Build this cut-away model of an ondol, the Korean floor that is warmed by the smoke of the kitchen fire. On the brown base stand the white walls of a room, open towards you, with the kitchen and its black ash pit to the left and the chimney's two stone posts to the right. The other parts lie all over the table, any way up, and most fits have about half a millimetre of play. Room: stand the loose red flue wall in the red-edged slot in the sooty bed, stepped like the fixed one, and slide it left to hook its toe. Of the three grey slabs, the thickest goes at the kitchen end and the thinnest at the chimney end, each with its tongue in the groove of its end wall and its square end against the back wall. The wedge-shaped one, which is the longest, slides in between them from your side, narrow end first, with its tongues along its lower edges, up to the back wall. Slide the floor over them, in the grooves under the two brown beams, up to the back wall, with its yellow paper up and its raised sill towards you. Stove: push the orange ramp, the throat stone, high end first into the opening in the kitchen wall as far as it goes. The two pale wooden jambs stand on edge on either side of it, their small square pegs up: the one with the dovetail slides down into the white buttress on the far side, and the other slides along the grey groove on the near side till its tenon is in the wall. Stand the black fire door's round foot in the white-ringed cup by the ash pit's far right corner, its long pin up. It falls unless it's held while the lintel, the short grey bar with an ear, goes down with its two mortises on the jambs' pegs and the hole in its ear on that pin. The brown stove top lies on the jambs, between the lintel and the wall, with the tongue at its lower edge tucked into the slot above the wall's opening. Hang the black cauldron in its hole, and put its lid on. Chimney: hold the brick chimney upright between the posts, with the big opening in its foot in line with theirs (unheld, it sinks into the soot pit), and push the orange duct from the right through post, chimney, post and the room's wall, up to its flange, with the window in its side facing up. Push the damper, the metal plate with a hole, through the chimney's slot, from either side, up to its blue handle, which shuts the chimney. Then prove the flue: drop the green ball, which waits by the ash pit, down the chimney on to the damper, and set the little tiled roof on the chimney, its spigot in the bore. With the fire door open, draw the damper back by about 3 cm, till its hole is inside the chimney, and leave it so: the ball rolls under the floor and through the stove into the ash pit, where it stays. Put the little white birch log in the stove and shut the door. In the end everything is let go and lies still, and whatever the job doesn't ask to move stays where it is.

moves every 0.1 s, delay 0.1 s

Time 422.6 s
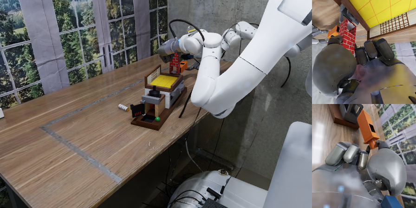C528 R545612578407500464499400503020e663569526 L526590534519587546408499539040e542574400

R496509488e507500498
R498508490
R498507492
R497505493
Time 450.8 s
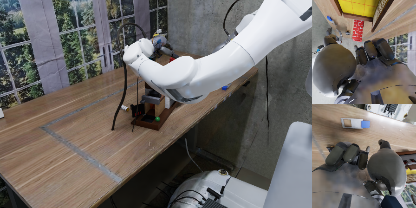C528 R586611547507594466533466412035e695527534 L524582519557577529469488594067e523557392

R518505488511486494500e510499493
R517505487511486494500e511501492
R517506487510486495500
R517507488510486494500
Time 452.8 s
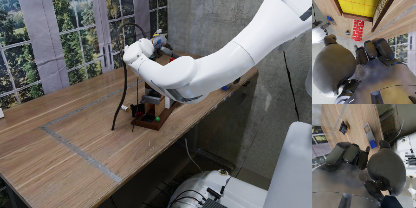C528 R601622542529581551586501450033e699527531 L524582519557577529469488594067e523557392

hold
hold
R501502498
R501502498
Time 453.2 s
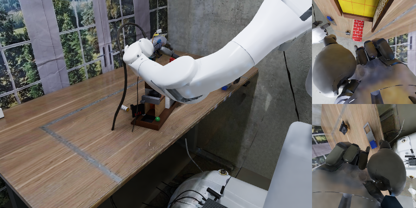C528 R601622542529581551586501450033e699527531 L524582519557577529469488594067e523557392

R501501498
hold
hold
R492507502501500500500
R485514504501499499500
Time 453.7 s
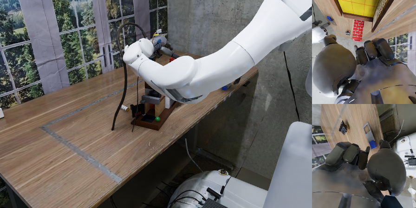C528 R600623542528581551586501449033e698530531 L524582519557577529469488594067e523557392

R486516507502499499500e494530497
R487515507e508540482
R493515504500501500500
R497512505
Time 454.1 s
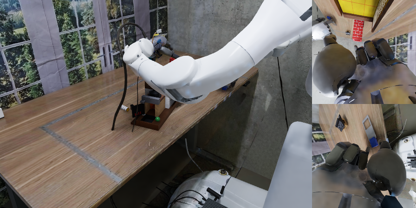C528 R595629544529580553587501451033e696538530 L524582519557577529469488594067e523557392

R500511503
R501510502e507514486
R501506501500500500475e507511488
R502503500500500500475
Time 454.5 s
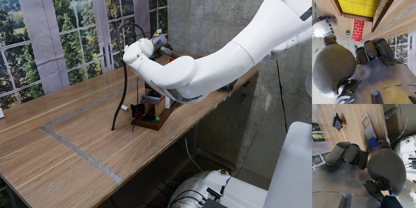C528 R596632545529580553587501450019e697542527 L524582519557577529469488594067e523557392

R500501500500500500491
R500501500500500500491
R500500500500500500491
R500497499
R500495499
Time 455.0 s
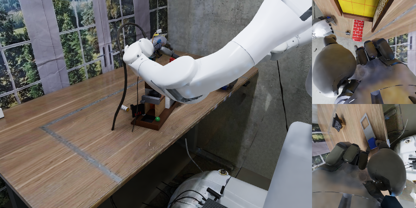C528 R595632546529579553587502450019e698543526 L524582519557577529469488594067e523557392

R500488498
R500483498e506496496
R499473498e509494495
R500468498
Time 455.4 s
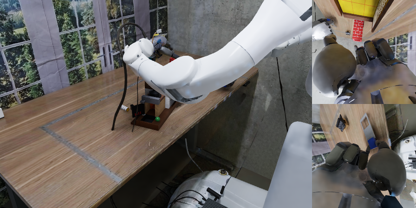C528 R596626545529579553587501450019e699541526 L524582519557577529469488594067e523557392

R499478499
R499492499
R501500498
R501501498
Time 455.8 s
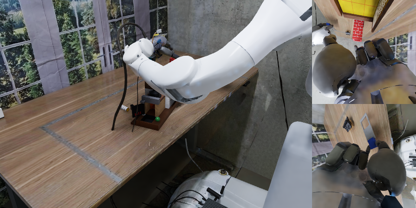C528 R595620545529579554587502450019e700538526 L524582519557577529469488594067e523557392

hold
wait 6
R499492499500495500490 L491500489499499502500
R498485498500489500490 L481501478497498504500
R498480500501487500490e517487489 L474501471496496505500
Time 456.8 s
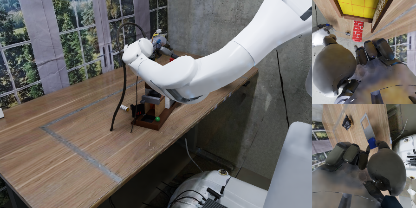C528 R594617544524580555590502457019e702536526 L521582516555579528468489594067e523556389

R501487502501493500490e514498487 L483501481497497504500
R499489502501494501490 L484501480497498504500
R495489497501490501490 L480502475497498505500
R495488496501488500490 L473501470496496506500
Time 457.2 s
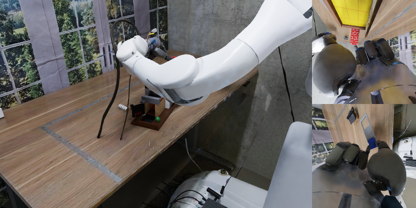C528 R593613543516579559596502471019e706532523 L514583507549583526466491593067e521553382

R498492499501493500490 L483501481497498504500
R497493500501493500490 L484501481497498504500
R495493496500490500490 L481501476496497505500
R494491497501489501490e504498497 L474501470496496506500
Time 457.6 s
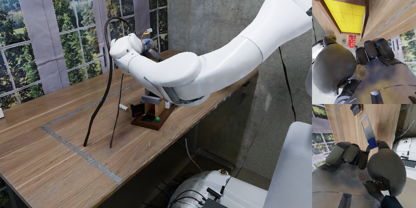C528 R591610540508579560599502485019e707530522 L506583498542588524463493593067e520550376

R497494501501494501490e503501496 L484501480498498504500
R496495500501493500490 L484501480497498503500
R493494497501490500490 L480502476496498505500
R491492496501488500490 L474501471496497506500
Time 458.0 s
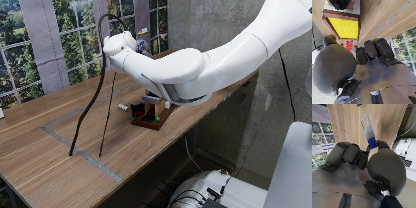C528 R589607538499579562600503498019e708529522 L498583490536591521460494592067e520546370

R495495498501493500490 L483501480497497504500
R495496499501493501490 L482503480497497504500
R493496495501489500490 L480503475496498505500e503495489
R492495495501488500490 L474502470496497506500
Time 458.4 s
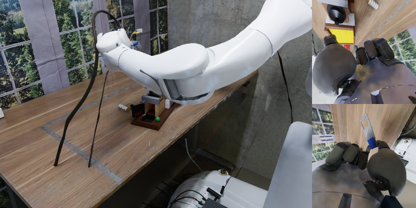C528 R586606536490579561599503512019e706528524 L491584481530594518458496591067e520543365

R493495499501493500490e497503503 L482501480497497504500
R493495499501493500490e496504503 L482501480497497504500
R490494496501490501490 L479502475496497505500
R489494495501488501490 L474502470496496506500
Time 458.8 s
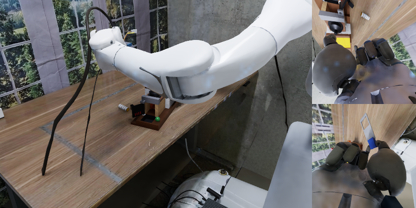C528 R583604533482579559597503526019e704527526 L483584472523596515455497589067e521540361

R493496500501493501490 L483501480497497504500
R492496500501493501490 L483502480497498503500
R490496496501490500490 L479502475496498505500
R489495496502488500490e488502510 L473501470495496506500
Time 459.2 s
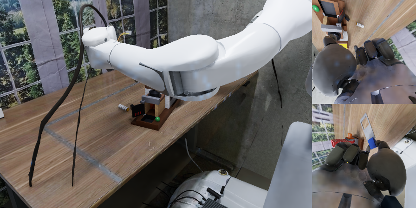C528 R580603530474578556592503538019e701526529 L476586463517598511452499588067e521537358

R492496500502492501490e493507504 L482498481498497504500
R491496499501493501490 L483501480497498504500
R489496496500490501490 L479503474496497505500
R488496495501488501490 L473501470495496506500
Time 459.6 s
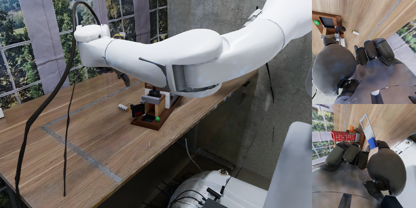C528 R577601528465578553586503551019e697526532 L468586455510599507449499586067e522534356

R492497500501493500490e491504506 L482499480497497504500e502501497
R492498499501493500490e490505507 L483500481498498504500e502503498
R488496498501490501490 L480501477497498505500
R487496497501488501490 L475502471496496505500
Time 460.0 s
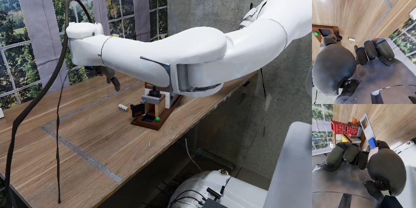C528 R573601525458577548578503563019e692525536 L460586446504600502447500585067e522533354

R492498500501492500490 L483499481498497504500
R488499499501490500490e482492511 L492498492
R483498497501484501490e474495516 L499500498e501506502
R479497500502482501490 Le501508503
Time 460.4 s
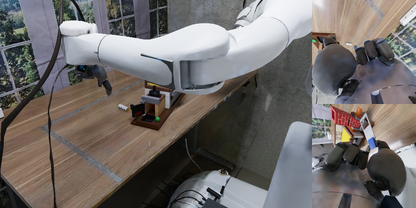C528 R570601523450577539565503576019e685523541 L456586441500600500445500583067e523532353

R478497503502484501490
R481497502502487501490e476534509
R480497501501488502490e477542505 L499501498
R479495499499492502490 L500501498
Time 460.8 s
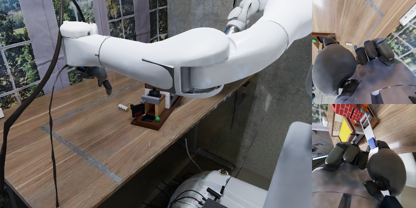C528 R565602523444576532550501586019e677528545 L456586441500600501445499583067e523533354

R485497502499495501490
R488499503500495501490
R490500503500495501490e488513501 Le500505503
R490500501500495501490e488513501 Le500506504
